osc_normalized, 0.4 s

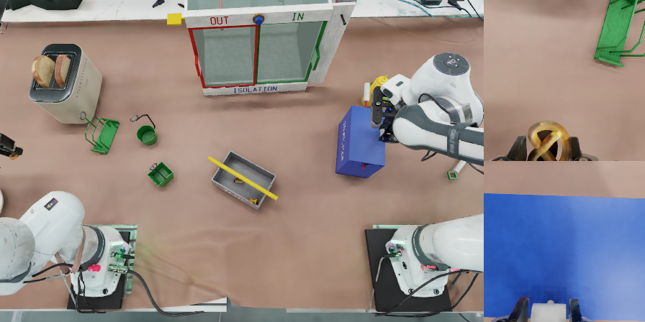R 346 -418 175, 0 -5 -100, 98 -17 1, 35. L 279 760 204, -2 -29 -96, 7 -96 28, 36. Camera -50 34 1037, 33 1 -94, -1 -100 -1

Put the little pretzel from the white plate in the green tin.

[-0.003, 0.002, -0.005, 0.003, 0.001, 0.005, -0.20, 0.084, -0.279, 0.027, -0.031, 0.109, -0.138, 0.99]
